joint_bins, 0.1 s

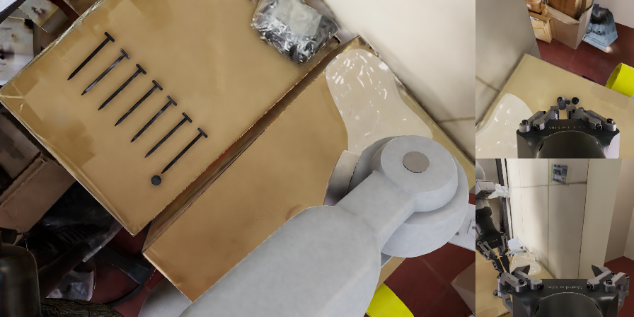R joints -104 59 70 135 42 -33 -22, 420 -334 205, 93 27 -25, 27 -96 0, 102. L joints 147 83 -93 -64 -60 23 57, 499 -155 98, -14 -43 -89, -95 30 1, 14. Camera 596 150 729, -5 -12 -99, 1 -99 12

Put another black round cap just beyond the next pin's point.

128 128 128 128 128 128 128 255 127 120 129 121 128 129 125 0
